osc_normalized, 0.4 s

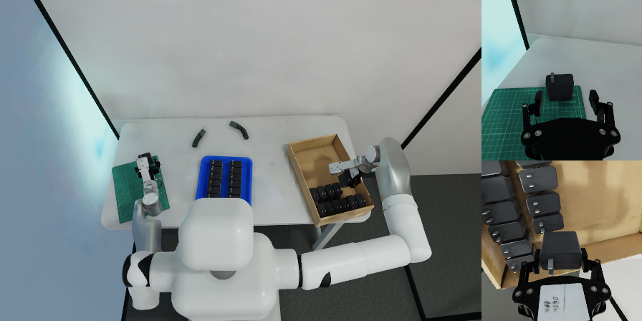R 429 -493 139, 16 11 -98, 98 12 17, 56. L 519 385 92, 91 32 -27, 32 -95 -3, 69. Camera -164 -40 1218, 53 0 -85, 0 -100 0

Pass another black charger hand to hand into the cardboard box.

[-0.003, -0.069, -0.016, -0.161, -0.050, 0.123, -0.21, -0.007, 0.035, -0.038, -0.063, 0.044, 0.027, -0.99]
